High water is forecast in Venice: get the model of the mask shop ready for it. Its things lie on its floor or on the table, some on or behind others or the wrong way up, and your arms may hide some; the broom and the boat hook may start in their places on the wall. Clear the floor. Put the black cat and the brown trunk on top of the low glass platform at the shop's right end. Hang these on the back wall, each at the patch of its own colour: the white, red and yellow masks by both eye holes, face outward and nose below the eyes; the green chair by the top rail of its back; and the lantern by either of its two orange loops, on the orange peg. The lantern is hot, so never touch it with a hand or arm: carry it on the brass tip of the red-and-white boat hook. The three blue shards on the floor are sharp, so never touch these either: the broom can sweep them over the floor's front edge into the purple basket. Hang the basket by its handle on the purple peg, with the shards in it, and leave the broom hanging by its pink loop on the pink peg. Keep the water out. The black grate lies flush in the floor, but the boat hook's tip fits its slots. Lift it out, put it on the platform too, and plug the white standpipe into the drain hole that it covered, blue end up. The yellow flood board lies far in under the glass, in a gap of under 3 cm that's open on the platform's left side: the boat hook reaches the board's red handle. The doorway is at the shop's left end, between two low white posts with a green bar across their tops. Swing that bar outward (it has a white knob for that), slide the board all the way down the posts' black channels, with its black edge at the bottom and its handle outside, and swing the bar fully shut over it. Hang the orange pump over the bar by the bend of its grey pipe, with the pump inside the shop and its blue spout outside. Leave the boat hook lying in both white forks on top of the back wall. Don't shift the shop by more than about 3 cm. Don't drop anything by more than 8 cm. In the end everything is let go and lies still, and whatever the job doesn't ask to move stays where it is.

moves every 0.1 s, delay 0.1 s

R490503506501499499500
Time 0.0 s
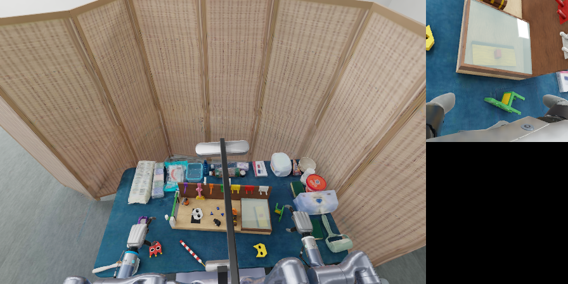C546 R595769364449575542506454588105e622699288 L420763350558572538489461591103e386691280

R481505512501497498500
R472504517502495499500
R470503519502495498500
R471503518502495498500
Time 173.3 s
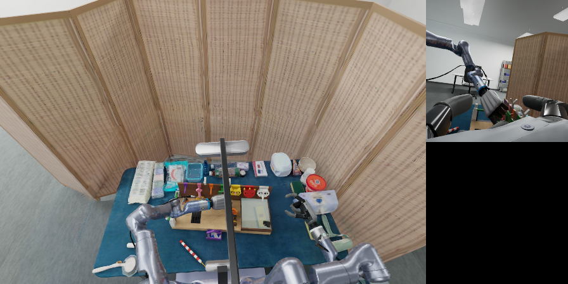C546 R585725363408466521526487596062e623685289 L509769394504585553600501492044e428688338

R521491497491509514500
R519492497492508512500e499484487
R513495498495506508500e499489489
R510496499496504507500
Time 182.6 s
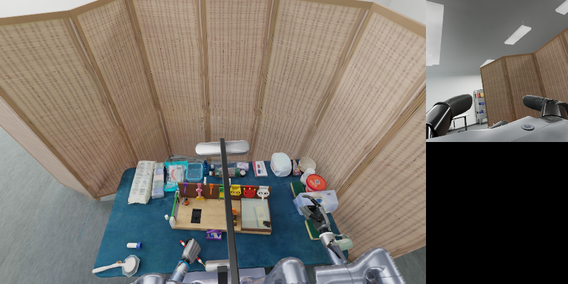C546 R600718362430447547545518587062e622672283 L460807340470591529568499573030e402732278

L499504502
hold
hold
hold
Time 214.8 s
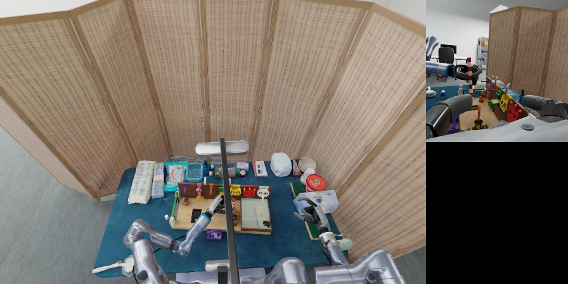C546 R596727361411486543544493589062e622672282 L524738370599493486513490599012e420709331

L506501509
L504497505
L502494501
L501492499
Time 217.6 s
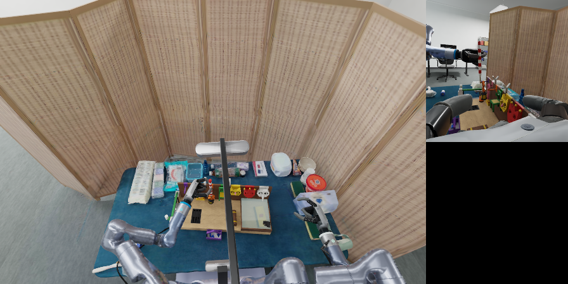C546 R596727361411486543544493589062e622672282 L496721387599493512487490599012e406691324

L498499505500498500492
L497499505500497499492
L497499505
L499499503
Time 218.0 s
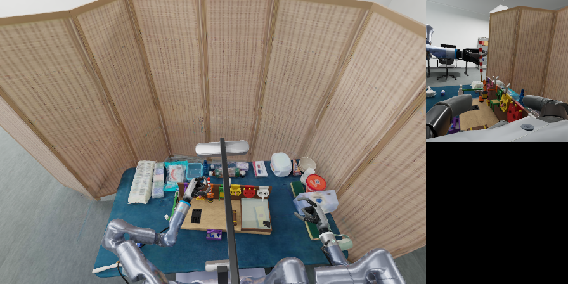C546 R596727361411486543544493589062e622672282 L494720389598493516484490598012e406691325

hold
hold
hold
hold
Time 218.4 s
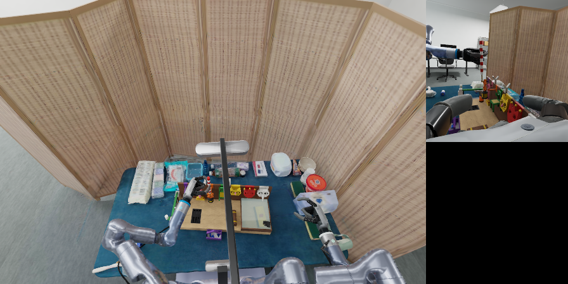C546 R596727361411486543544493589062e622672282 L494720390598492516483490598012e406691325

hold
hold
hold
hold
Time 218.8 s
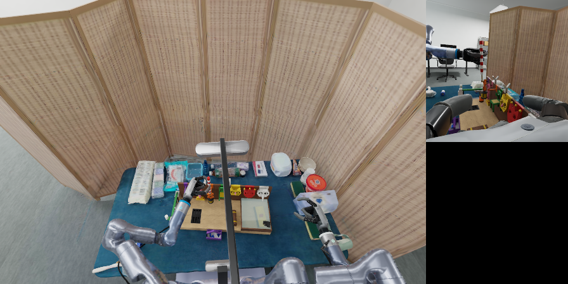C546 R596727361411486543544493589062e622672282 L494720390598492516483491598012e406691325

hold
hold
hold
hold
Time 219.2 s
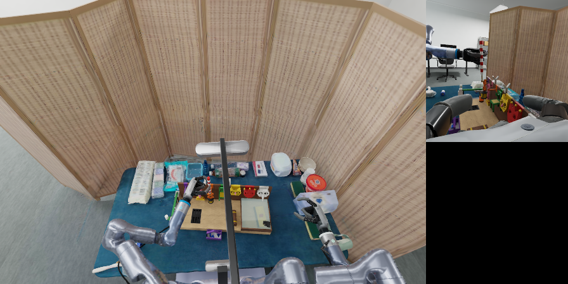C546 R596727361411486543544493589062e622672282 L494720390598492516483491598012e406691325

hold
hold
hold
hold
hold
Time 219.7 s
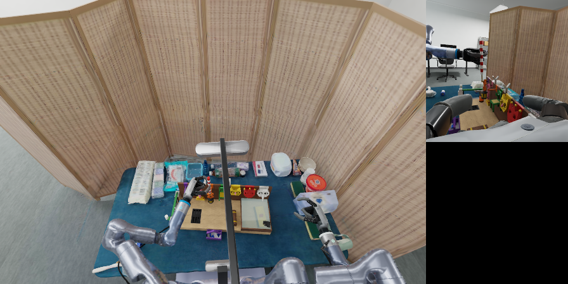C546 R596727361411486543544493589062e622672282 L494720390598492516483491598012e406691325

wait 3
L500503502
L501507503
L502506507
L502503511
L502500514
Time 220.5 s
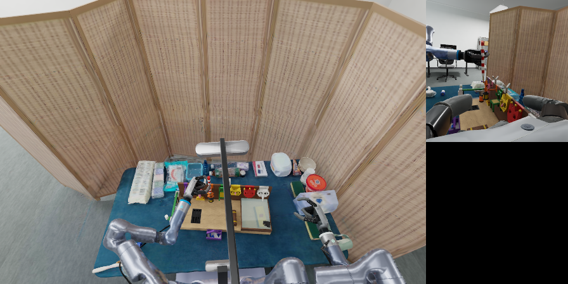C546 R596727361411486543544493589062e622672282 L494721392598492516483491598012e407692325

L502500514
L501500513
L501500511
L502500508
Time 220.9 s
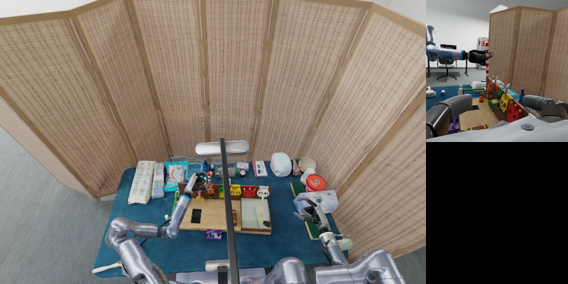C546 R596727361411486543544493589062e622672282 L494721398598492516483491598012e408691327

L501500504
L501503501
L501506500
L500508500
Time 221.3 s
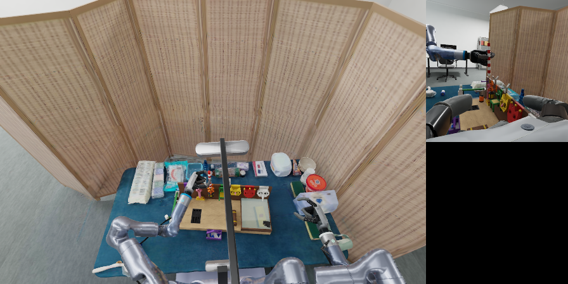C546 R596727361411486543544493589062e622672282 L494721400598492516483490598012e409691327

L499509500
L500507499
L500504499
hold
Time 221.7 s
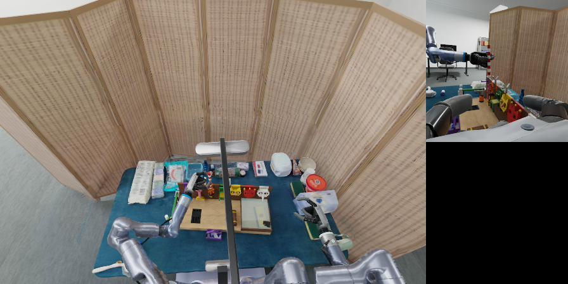C546 R596727361411486543544493589062e622672282 L495724400598492516483491598012e409693327

hold
hold
hold
hold
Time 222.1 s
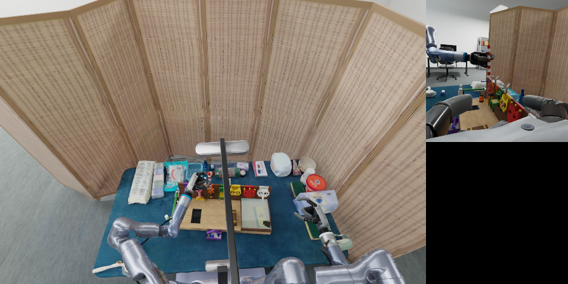C546 R596727361411486543544493589062e622672282 L495724400598492516483490598012e409693327

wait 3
R494502501502497497500
R489505501504494494500 L500501500
R483507502506491492500 L499501495
R480508503507489490500 L498501489
R478508502508487488500 L499500486
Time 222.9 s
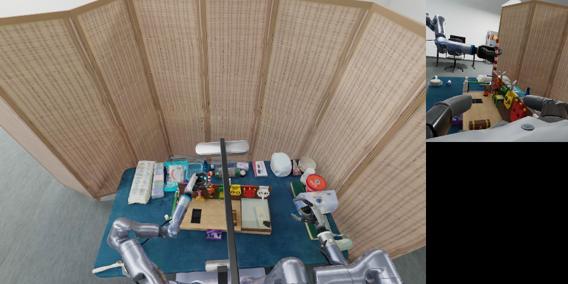C546 R591730361406493534535483592062e623676283 L494724399598492517483490598012e408694327

R478508501508487488500 L499500486
R479508500508487488500 L498500486
R479508500508487487500 L498500486
R480508500508487487500 L496504482
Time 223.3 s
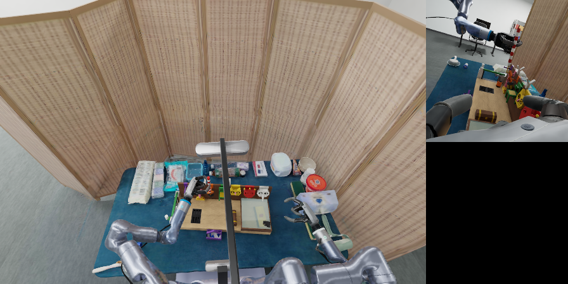C546 R583734360402507516513468594062e623682287 L493725393598492517483490598012e407695325

R479508499508487487500 L494509478499500500492
R481507499507489488500 L489520482498499500492
R483506499506491490500 L484527487
R486506500505492491500 L483528492498498500492
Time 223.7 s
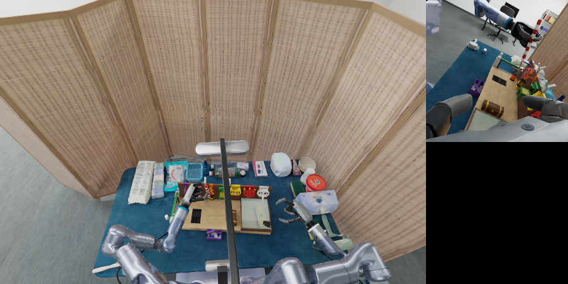C546 R576737359403524502491457590063e623684291 L490730386598492517482491598012e404699322

R486506500505492491496 L483529494
R486506500505492491500 L483528494
R485507500504492491500 L480532494499499501492
R485508500504492490500 L480532492498499502492
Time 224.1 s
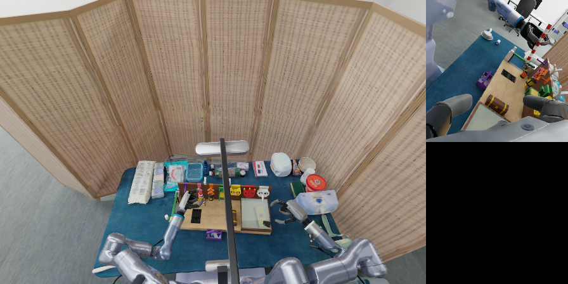C546 R570740359407537493475453585063e622685294 L483741383598492519481492598012e401706316

R485508500504492490500 L480531491
R485508501504492491500 L481530491
R482510502504490489500 L481531491498499501492
R480513502505489487500 L482531490
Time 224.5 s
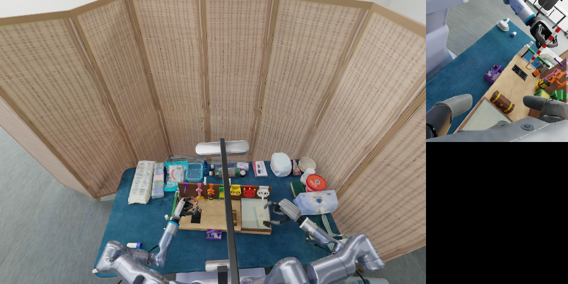C546 R564744359415550486459453578063e621683298 L475753379598493520480494598012e399711311

R486509502503493491500 L488520493
R484510502503492491492 L493518497
R480514504504490486492 L496518498
R476517506504488485494 L497514498
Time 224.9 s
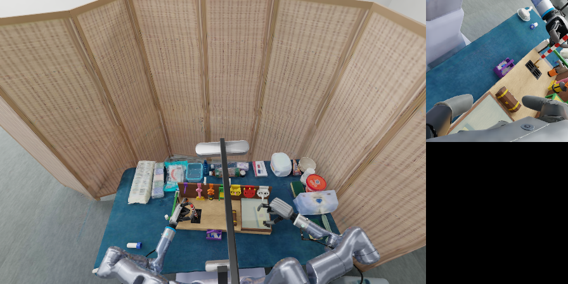C546 R558749360427565479442456569058e619682303 L471762376598493520480495598012e399715308

R476518507504488485500 L499504499
R475521509504488485500
R475521510503488485500
R475523512503488485500
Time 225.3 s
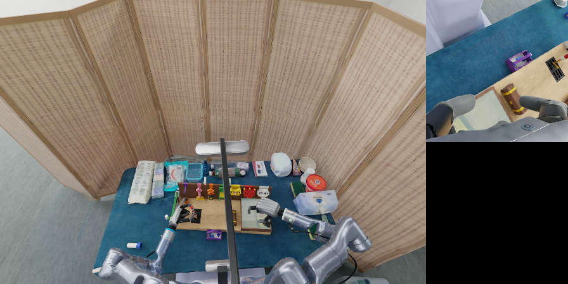C546 R549757363447580473423467555053e615679311 L470765376598494520479495598012e400717307

R475524512503487485500
R485515508502492491500
R487516509501493491495
R483523513501490487495
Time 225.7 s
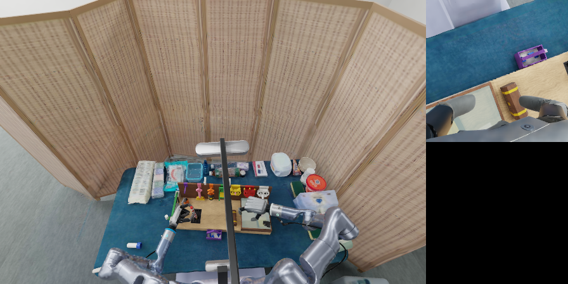C546 R541765367465589471411479542052e609679321 L470765376598494520479495598012e400717307

R484517510501492491500
R486518511502492491500
R485524514502490488500
R484518512501492491500
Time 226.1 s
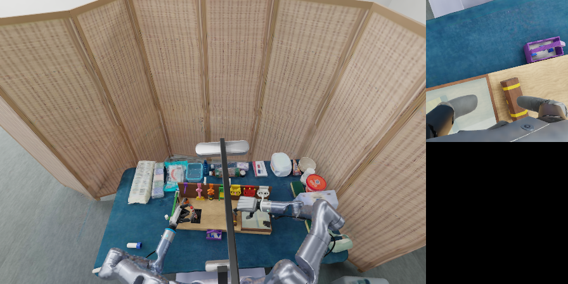C546 R534773372483594470405492530048e601680329 L470765376598494520479495598012e400717307

R487520512501492491500
R489522513501491490500
R487519512501491491500
R493511507501495494500
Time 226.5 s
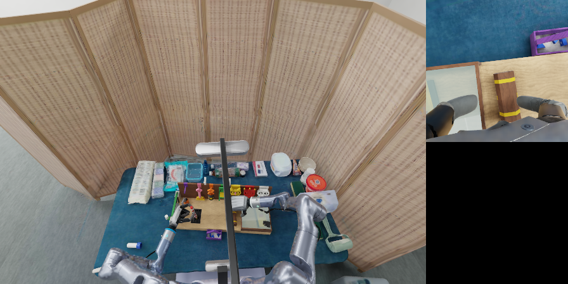C546 R529781377499595470402505519048e590682337 L470765376598494520479495598012e400717307

R494510505501495495500
R495512505500495495500
R494511504500495495500
R496509504501495496500
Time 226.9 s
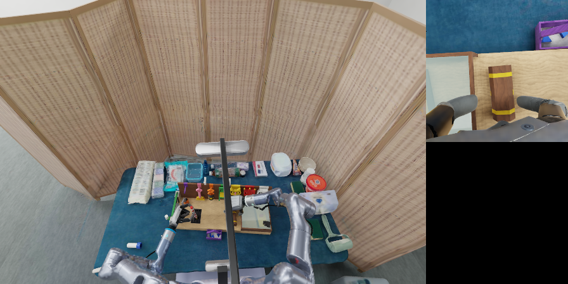C546 R527785379507595471401511513048e583684341 L470765376598494520479495598012e400717307

R496507503501496497500
R497504501
R498504500500498498500
R498506501500497497500
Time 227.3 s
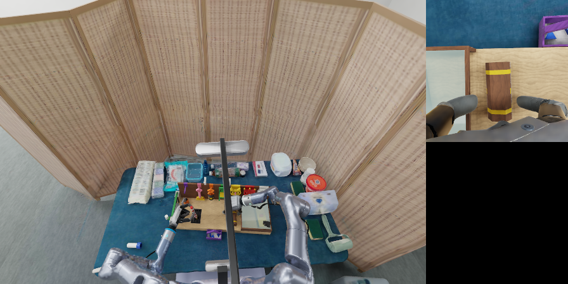C546 R526787381513595473402516509048e579686342 L470765376598494520479495598012e400717307

R497507501500497497500
R498507501500497497500
R499504500
R499501499
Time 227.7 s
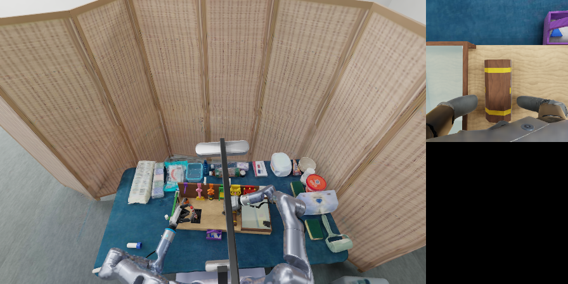C546 R525790381517595473402519505048e576688343 L470765376598494520479495598012e400717307

hold
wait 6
R500506499
R501511497
R502512497
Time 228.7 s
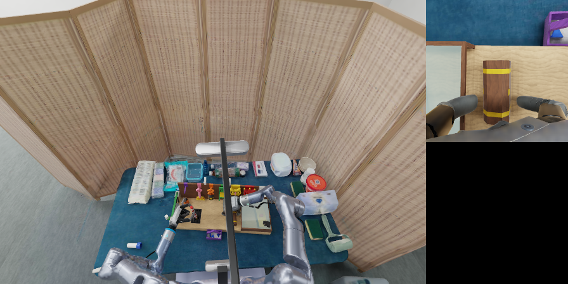C546 R525791381518595473402520504048e575688344 L470765376598494520479495598012e400717307

R502510499
R501506500
R501505499
R501506499
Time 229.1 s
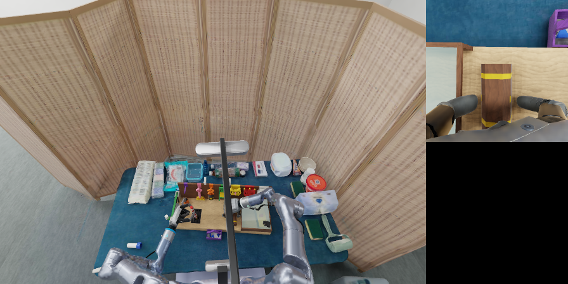C546 R525795380518595473402520504048e575691343 L470765376598494520479495598012e400717307

R501507498
R501507499
R500505500
hold
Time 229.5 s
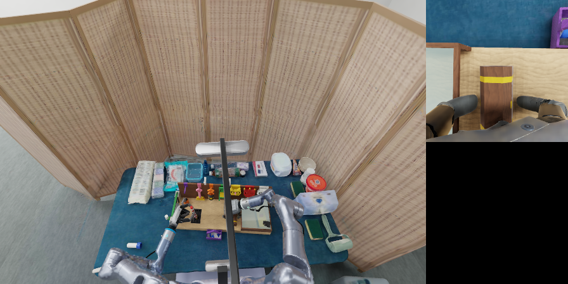C546 R526797379518595473402520504048e576693343 L470765376598494520479495598012e400717307

hold
hold
R500500501500501499460
R500500501500500499460
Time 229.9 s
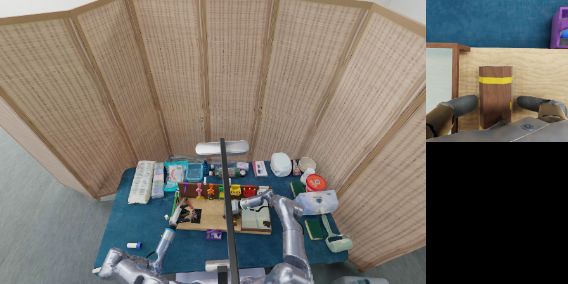C546 R526797379518595473402520505042e576693343 L470765376598494520479495598012e400717307

R500500500500500500469
R500500500500500500469
R500500500500500500469
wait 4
R500494500
R500488499
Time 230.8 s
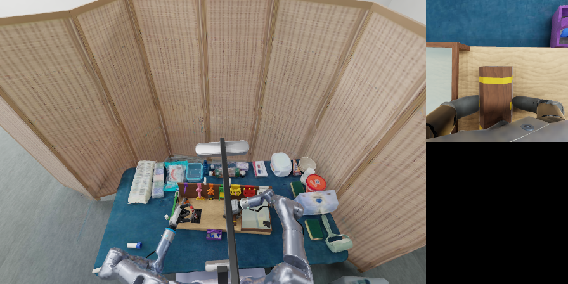C546 R526797379518595473402520505036e576692343 L470765376598494520479495598012e400717307

R502479499502501501490
R504473499503503501490
R514469493504505503490
R524468488505506504490
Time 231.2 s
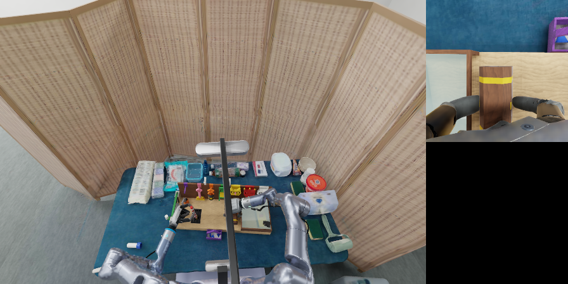C546 R527788378517596476402519507036e580684342 L470765376598494520479495598012e400717307

R526479490501504503490
R520490496
R517496497498500501490
R515497497
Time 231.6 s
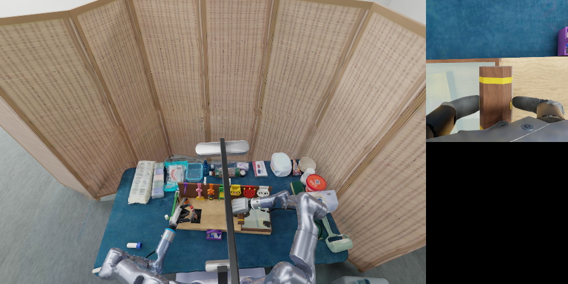C546 R536781375512596477402515511036e590677337 L470765376598494520479495598012e400717307

R511497499499499501490
R508500500
R507502501
R507503499499499500490
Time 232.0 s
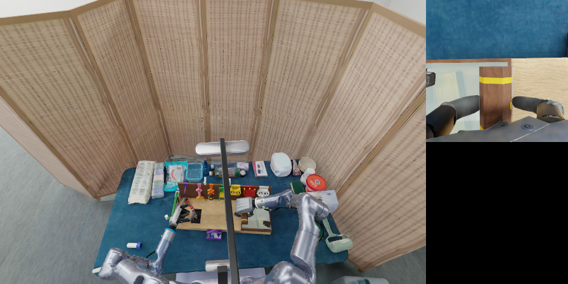C546 R541781375512596475402515510036e591678336 L470765376598494520479495598012e400717307

R507503500
R507504500498499500490
R505503500
R502501500
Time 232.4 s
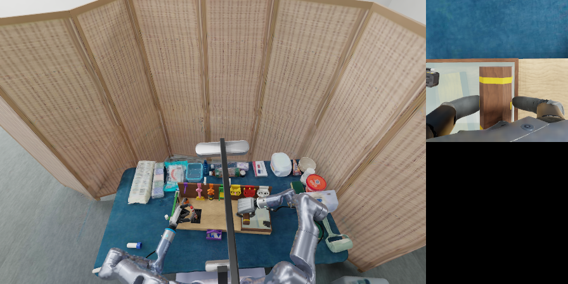C546 R543782375512596474402515509036e591680337 L470765376598494520479495598012e400717307

hold
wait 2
R500504500
R500508499
R501510499
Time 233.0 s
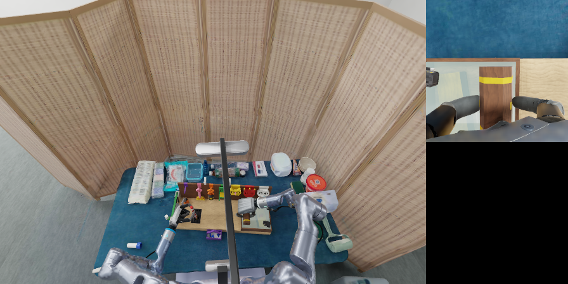C546 R543784375512596473401515509036e591681337 L470765376598494520479495598012e400717307

R501509500
R501507501
R500507501
R500507501
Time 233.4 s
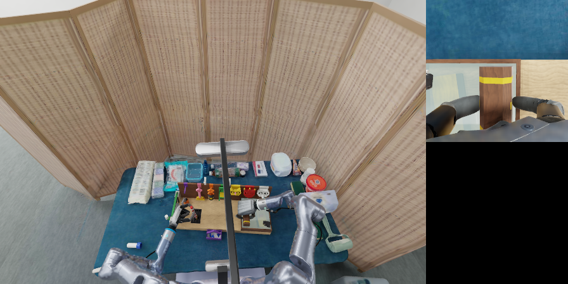C546 R543787374512596473401515509036e591684337 L470765376598494520479495598012e400717307

R501507501
R501504501
hold
hold
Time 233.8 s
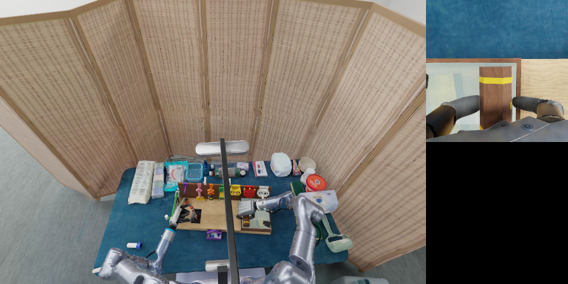C546 R543789374512596473401515509036e590686338 L470765376598494520479495598012e400717307

hold
R500501500500500500515
R500501500500500500515
R500501500500500500512
R501500501500500500505
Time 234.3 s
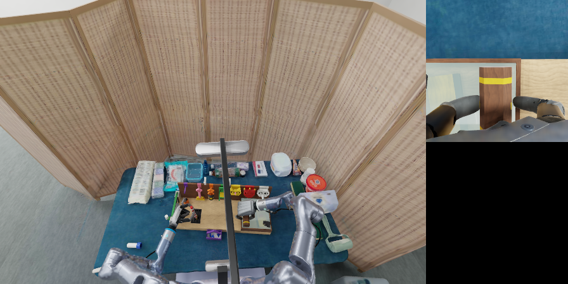C546 R543789374512596473401515509039e590686338 L470765376598494520479495598012e400717307

hold
hold
hold
hold
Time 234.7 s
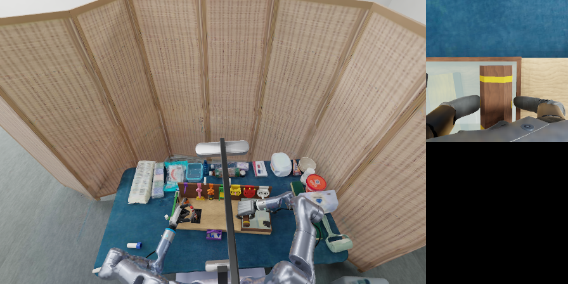C546 R544789375512596473401515509039e590685338 L470765376598494520479495598012e400717307

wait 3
R499490503
R497480505
R497474507501502502500
R499473506501505504500
R507472502501510507500
